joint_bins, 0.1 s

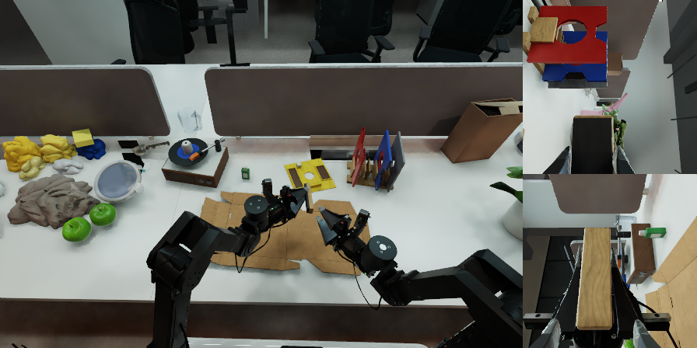R joints 31 96 23 71 -5 89, 349 -72 167, 81 59 -1, -1 0 -100, 47. L joints -32 114 55 61 20 -88, 426 -32 171, 62 -78 0, 1 0 100, 25. Camera -66 76 819, 66 3 -75, 2 -100 -2

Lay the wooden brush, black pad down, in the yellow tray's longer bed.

129 134 135 128 129 130 136 128 128 128 128 128 128 0
